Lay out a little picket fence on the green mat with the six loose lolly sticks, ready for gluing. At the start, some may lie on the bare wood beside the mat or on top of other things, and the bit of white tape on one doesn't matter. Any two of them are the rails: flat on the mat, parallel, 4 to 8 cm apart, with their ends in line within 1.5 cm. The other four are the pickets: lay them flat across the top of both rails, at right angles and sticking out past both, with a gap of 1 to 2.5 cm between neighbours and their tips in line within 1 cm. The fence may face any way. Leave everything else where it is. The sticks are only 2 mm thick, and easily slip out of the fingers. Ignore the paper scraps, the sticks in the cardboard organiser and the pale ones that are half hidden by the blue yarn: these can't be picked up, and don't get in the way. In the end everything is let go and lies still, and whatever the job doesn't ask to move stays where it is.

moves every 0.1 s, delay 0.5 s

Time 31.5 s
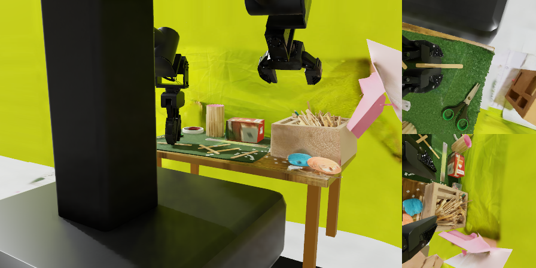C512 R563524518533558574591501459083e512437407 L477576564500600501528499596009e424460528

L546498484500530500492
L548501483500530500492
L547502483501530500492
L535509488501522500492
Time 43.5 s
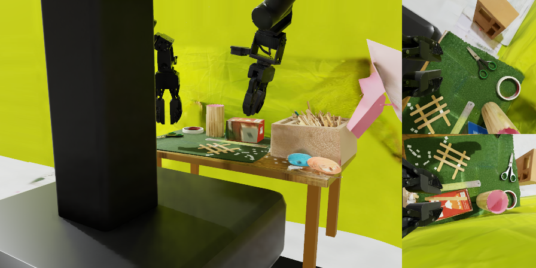C512 R542553576479597516562501578019e563434504 L472559563501599513600500497019e403445557

hold
hold
hold
hold
R499502501
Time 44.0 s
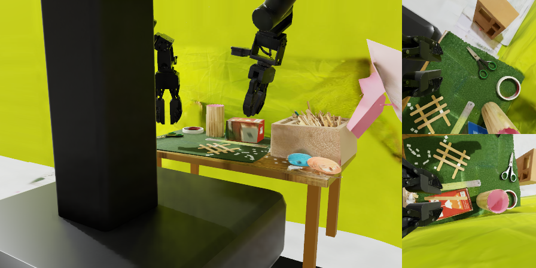C512 R542554576479597516562501578019e562434504 L472559563501599513600500497019e403445557

R498505501
R498507501
R499508500500500499500
R500507500
R500507500
R502507499
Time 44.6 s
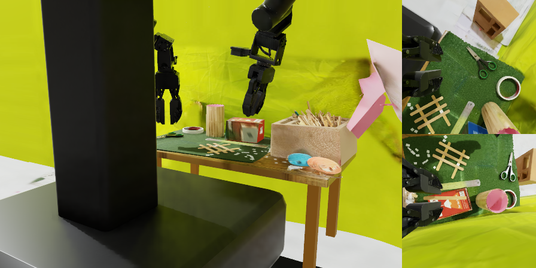C512 R542553577479596516562501578019e561434505 L472559563501599513600500497019e403445557

R502506498
R501504498
R500503498
R500503498
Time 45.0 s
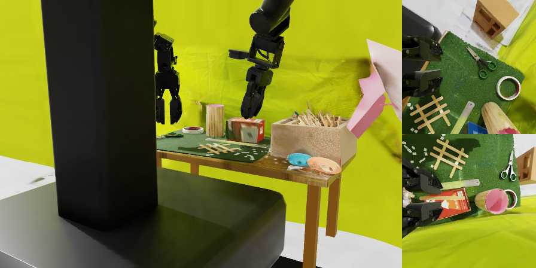C512 R541556578480596516562500578019e558435506 L472559563501599513600500497019e403445557

R501503498
R501502499
R500502499
R500502499
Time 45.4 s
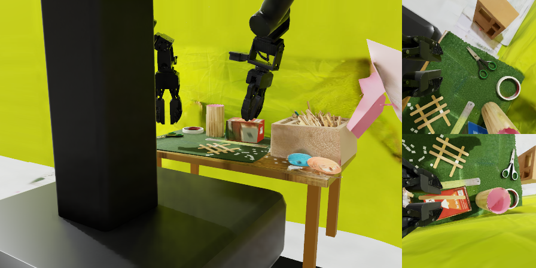C512 R541558578480597516563500578019e556436506 L472559563501599513600500497019e403445557

R500503498
R501503498
R500500500
hold
